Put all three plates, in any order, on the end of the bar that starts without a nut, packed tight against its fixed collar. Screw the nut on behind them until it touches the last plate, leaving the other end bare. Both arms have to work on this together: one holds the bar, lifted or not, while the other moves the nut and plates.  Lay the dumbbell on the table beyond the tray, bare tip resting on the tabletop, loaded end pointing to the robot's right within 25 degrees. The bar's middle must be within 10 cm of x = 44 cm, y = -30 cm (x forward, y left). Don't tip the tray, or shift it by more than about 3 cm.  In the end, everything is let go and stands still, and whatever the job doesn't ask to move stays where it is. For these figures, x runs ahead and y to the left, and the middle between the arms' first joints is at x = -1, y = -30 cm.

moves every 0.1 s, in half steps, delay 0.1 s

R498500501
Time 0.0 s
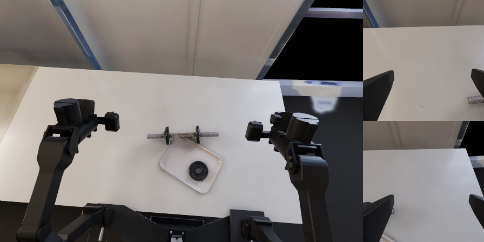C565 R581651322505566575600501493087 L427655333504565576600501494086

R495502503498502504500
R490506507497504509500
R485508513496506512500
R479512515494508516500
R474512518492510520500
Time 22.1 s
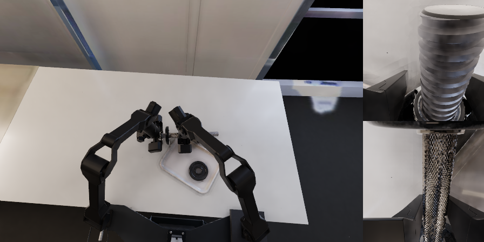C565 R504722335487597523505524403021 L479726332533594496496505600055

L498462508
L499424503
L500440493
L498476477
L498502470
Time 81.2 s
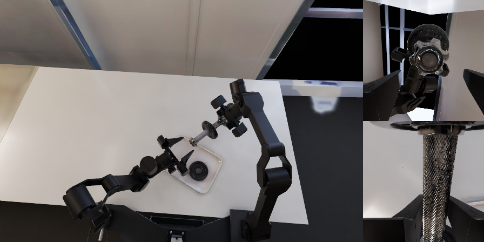C565 R549695342475596513560525424020 L512687312581500558442509581068

L516516501
L517508507
L521500512
L520496515
L519498514
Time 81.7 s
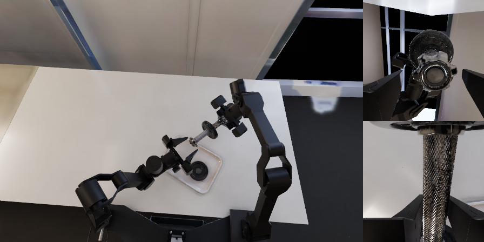C565 R549695342475596513560525424020 L517690313582500558442508581066

L516498513
L510500508
L504500502501500502460
L500500500501500502460
L501498502500500500460
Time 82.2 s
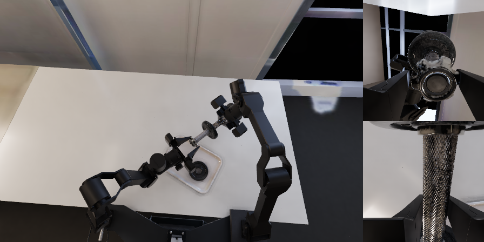C565 R549695342475596513560525424020 L519690315581501558442508581047

L500498500500500500460
L500498500502500499460
L500500500500500500460
L500498500462502473490
L500500500425504445490
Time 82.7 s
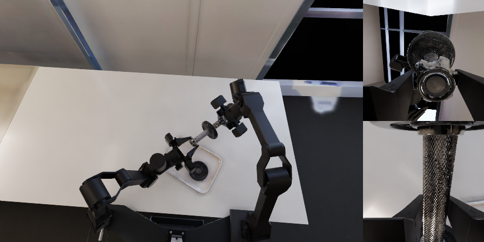C565 R549695342475596513560525424020 L519690315581501558442511581042

L500498500405504430490
L497498499405504430490
L497498499406502431490
L498500501405504430490
L498498501407504429490
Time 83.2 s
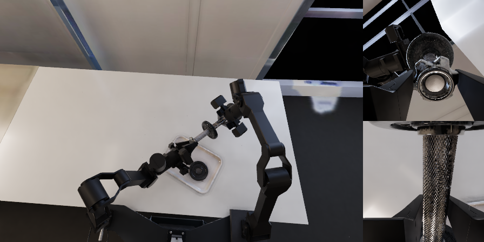C565 R549695342475596513560526424020 L519689315581500559473589538041

L497500499408504430490
L498502501405504430490
L498500501405504430490
L497502499406504431490
L500502500406504431490
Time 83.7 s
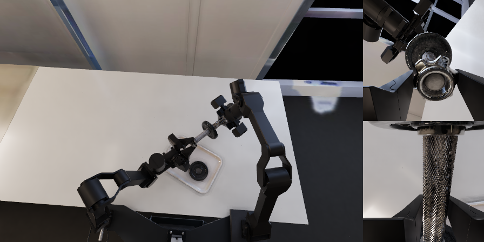C565 R549695342476596513560525424020 L518688316580499560532586459041

L497504499405504430490
L499502498405504430490
L500502500406504431490
L500502500406504431490
L499502498408504430490
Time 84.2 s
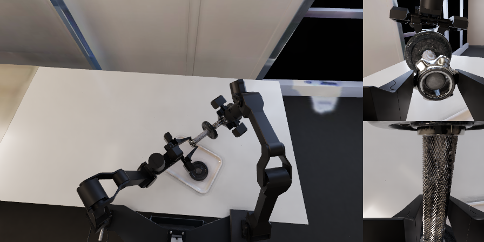C565 R549695342476596513560525424020 L517689317579501561561501421041

L499504498406504431490
L499504498405506430490
L501500497405504430490
L501500497406504431490
L501502497406504431490
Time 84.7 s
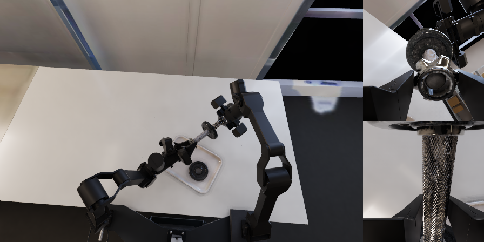C565 R549695342475596513560525424020 L517690317580503560533415460041

L501502497407504429490
L501500497407504429490
L501500497405504430490
L501500497405504430490
L501498497408504430490
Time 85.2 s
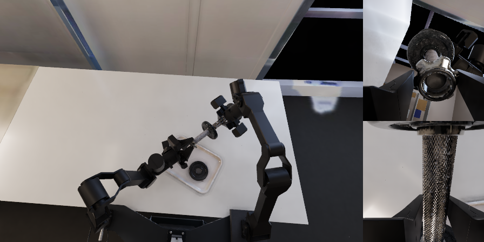C565 R548695342475596513560525424020 L517691316581503559475411538041

L501498497407504429490
L499498498407504429490
L499498498406504431490
L495498496444504458490
L494498495483502485490
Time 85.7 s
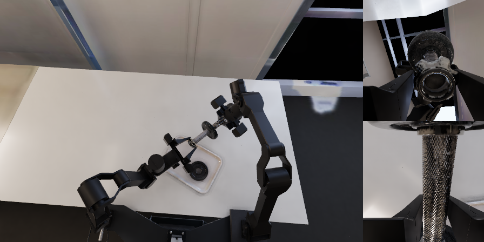C565 R548695342475596513560526424020 L518691315581501559442489581041

L493500493
L493500493
L492498496
L493498497
L494498495
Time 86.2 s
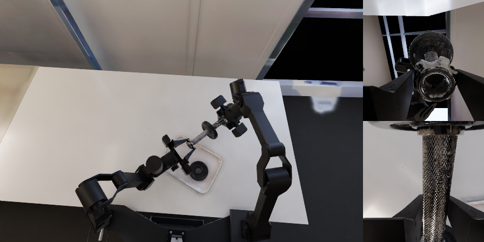C565 R548695342475596513560526424020 L516691313581501558442492581041

L493500493
L491500494
L492500496
L494498495
L494500495
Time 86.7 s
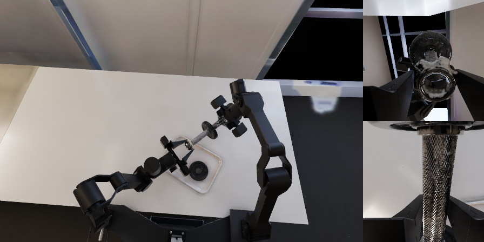C565 R548695342475596513560526424020 L514691312581501558442492581041

L495498496
hold
hold
hold
hold
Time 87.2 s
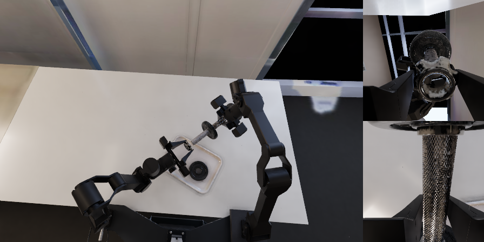C565 R548695342475596513560526424020 L514690311581501558442492581041

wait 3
L502502499
L504506495502500506490
L505510489504502517490
L507518483508504526490
L507522475513506532490
L508526470515510539490
L507528464515512543490
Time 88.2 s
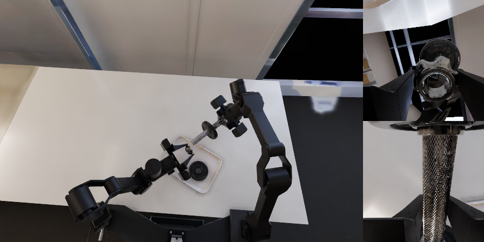C565 R548695342475596513560525424020 L515694307583512555449477583041

L500534458518516546490
L497534453521518548490
L492536450523522550490
L487536446521524551490
L478536444523528550490
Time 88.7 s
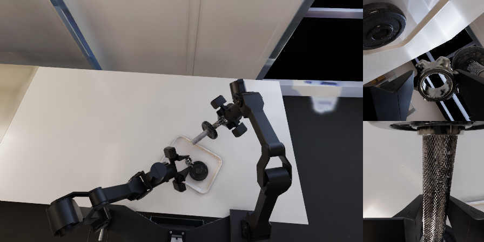C565 R548695342475596513560525424020 L514702295581538545479448583041

L473536443523530550490
L468532444520532547490
L465530446521532544490
L464526452517530539490
L466522458517528535490
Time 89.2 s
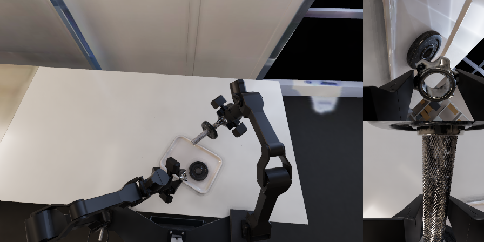C565 R548695342475596513560525424020 L506710282572562532524435572041

L468520461513526530490
L472514471512522524490
L478510479509516516490
L485508486504510509490
L494504495501504504490
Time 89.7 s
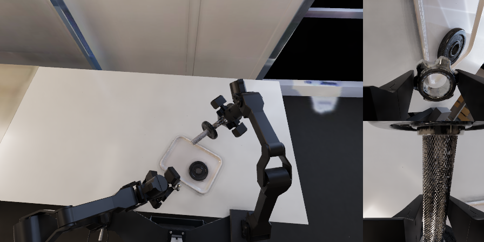C565 R548695342475596513560525424020 L498713274563573525550436558041

hold
hold
hold
hold
L500502500499500503490
L501506502498500508490
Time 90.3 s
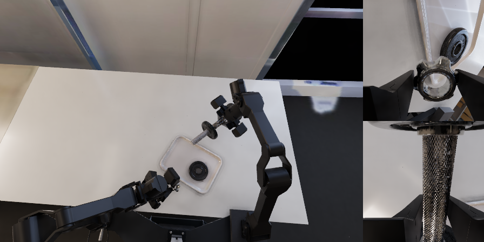C565 R548695342475596513560525424020 L498713274563574525552437558041

L500514500494500516490
L497520499490500524490
L494524502487498531490
L493524500485498535490
L489524498483500539490
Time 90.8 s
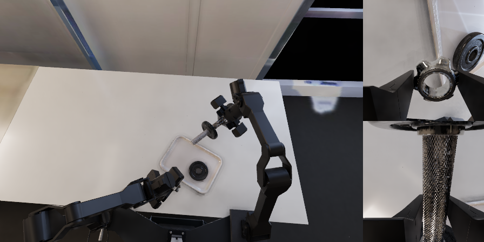C565 R548695342475596513560525424020 L497717273548586519562452562041

L483520497482500541490
L479518495482500541490
L479514495484500540490
L481510494485500537490
L481506494485498535490
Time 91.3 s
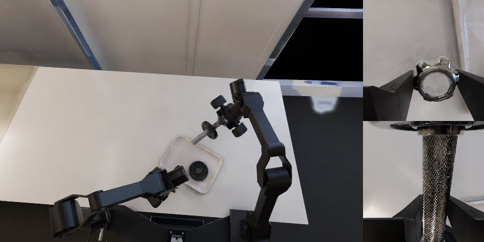C565 R548695342475596513560525424020 L493721272516599505572485567041

L481502494488498528490
L487500495490500521490
L491500497495500513490
L496500498499500506490
hold
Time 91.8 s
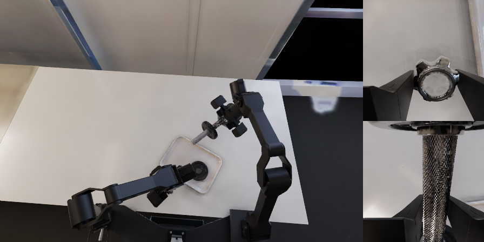C565 R548695342475596513560525424020 L490721271497600497573504568041

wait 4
L500504500
L500508500
L498510501
L500508500
L500508500
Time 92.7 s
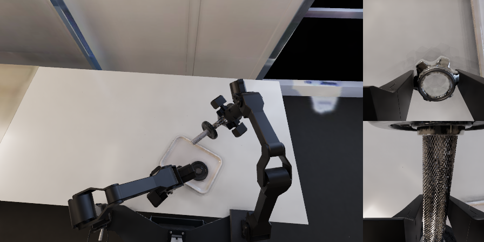C565 R548695342475596513560525424020 L490722271497600497573504568041

L500508500
L500510500
L500508500
L500508500
L499508498
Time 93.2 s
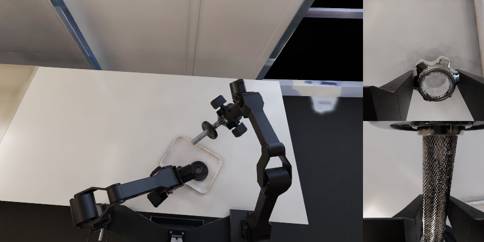C565 R548695342475596513560525424020 L490724271497600497573504568041

L499510498
L498508501
L500508500
L500508500
L500510500
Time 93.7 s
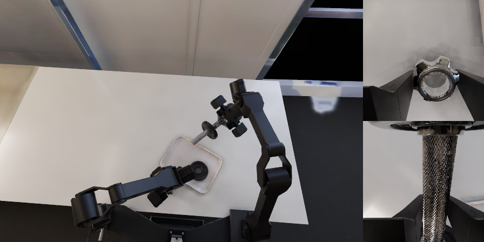C565 R548695342475596513560525424020 L490726271497600497573504568041

L500508500
L500508500
L500510500
L500510500
L500500500
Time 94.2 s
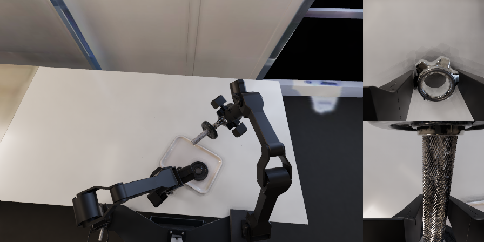C565 R548695342475596513560525424020 L490728271497600497573504568041

L500500500
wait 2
L501500502
L501498502
L502498499500500500521
L503498501502500499521
L501500502500500500520
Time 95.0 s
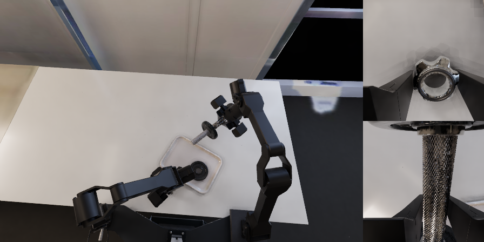C565 R548695342475596513560525424020 L490727271497600497573504568050

hold
hold
hold
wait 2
L500452500500500500524
L500404500500500500524
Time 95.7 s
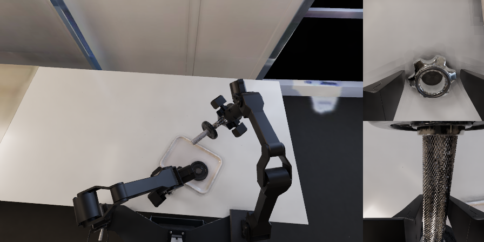C565 R548695342475596513560525424020 L490726271497600497573504568067

L502426499502500499513
L499476498
hold
hold
hold
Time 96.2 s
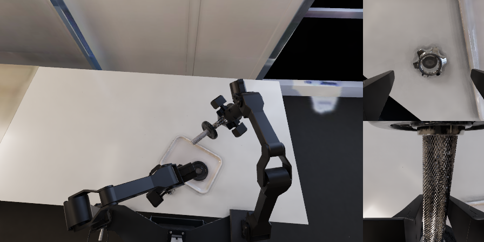C565 R548695342475596513560525424020 L490715271497600498573504568086

L501498504
L502496513499504498500
L503494525501508497500
L502490538503510498500
L500484549503512498500
L499482559503516498500
L495480569505518497500
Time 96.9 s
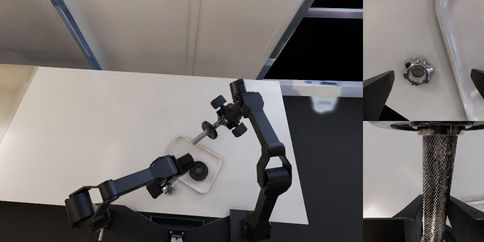C565 R548695342475596513560525424020 L490713280499600499578502563086

L490478580506520498500
L483476587508522497500
L476474592509524499500
L469472595509524499500
L461472598508524502500
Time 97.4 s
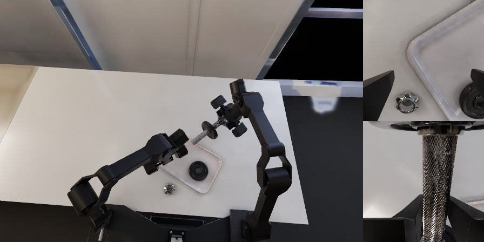C565 R548695342475596513560525424020 L486708301502600504588497547086

L454470598511526502500
L442470596509526503500
L436470591511524505500
L431472587511524505500
L429474581509524506500
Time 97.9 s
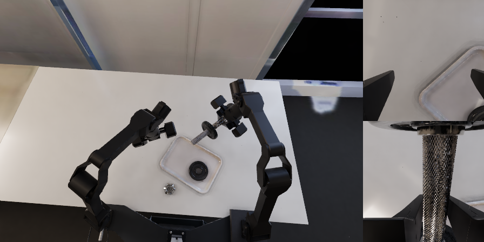C565 R548695342475596513560525424020 L473701325502599511596495527086

L427474573509522506500
L428474565508520509500
L430478556508518509500
L435480547507516507500
L443484537505514507500
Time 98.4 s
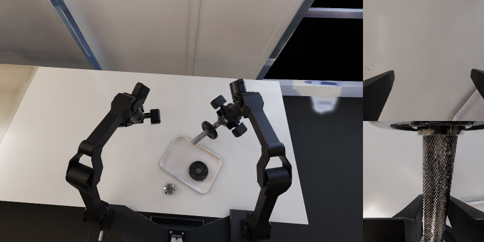C565 R548695342475596513560525424020 L456696341500598518600499509086

L453486530503512505500
L466490521502508503500
L478494510502504503500
L492496503
hold
